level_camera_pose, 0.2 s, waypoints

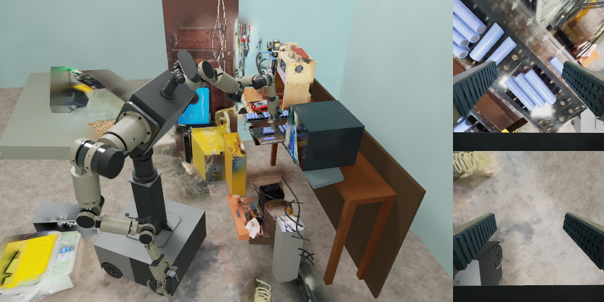R -244 1364 874, 27 95 -13, -38 -2 -92, 76. L 302 1034 1749, 19 98 -3, -51 8 -86, 74. Base. Head 52 58. Camera 1127, 0 57 82, 100 0 0
R439841468527595487462498408076 L576758687519598497449508414074 B500500500 E500500

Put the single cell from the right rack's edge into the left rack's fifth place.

L572759683512599496426506433076
